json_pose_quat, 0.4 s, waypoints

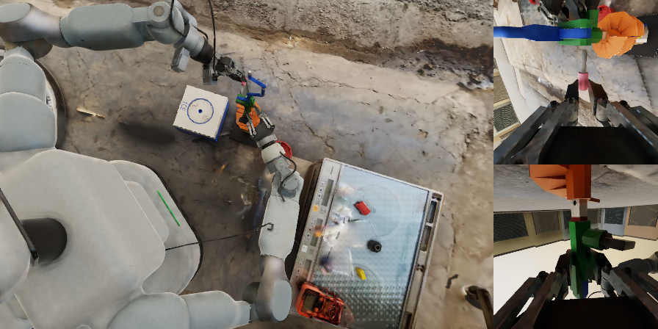R 490 118 357, 14 99 1, -99 14 0, 26. L 516 190 393, 44 -55 -71, -43 56 -71, 13. Camera 319 -126 1253, 6 9 -99, 83 -56 0
{"right": {"position": [0.490, 0.118, 0.357], "rotation": [0.536, -0.460, 0.533, 0.465], "gripper": 0.026}, "left": {"position": [0.516, 0.190, 0.393], "rotation": [0.128, -0.301, 0.873, -0.362], "gripper": 0.013}}

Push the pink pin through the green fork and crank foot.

{"right": {"rotation": [0.536, -0.461, 0.533, 0.466], "gripper": 0.000}, "left": {"position": [0.516, 0.186, 0.393], "rotation": [0.098, -0.288, 0.877, -0.372], "gripper": 0.000}}
